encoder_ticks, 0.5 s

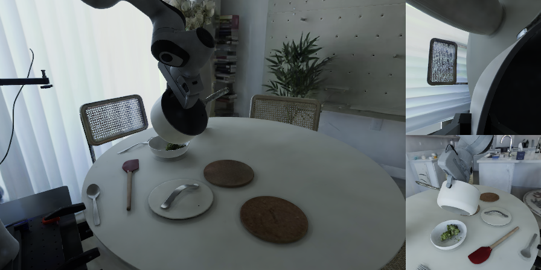R joints 19 21 -10 -107 59 115 10, 598 227 281, -8 73 -68, 18 -66 -73, 6. Camera 189 -600 484, 51 77 -38, 83 -56 -1
2267,2286,1930,830,2717,3355,2157,6

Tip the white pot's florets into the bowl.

2298,2337,1874,843,2529,3492,2092,0
